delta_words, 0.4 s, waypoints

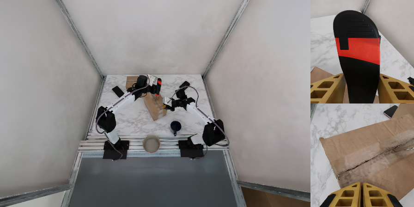R 76 808 431, -76 63 15, 5 -17 98, 2. L 31 724 558, 76 45 47, 64 -42 -64, 37. Camera 984, 1 87 49, 100 -1 0

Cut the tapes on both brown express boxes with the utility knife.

R right 3 down 16 near 6 tipnear 2 tipright 2 close 1 L left 1 down 8 tipaway 0 close 37
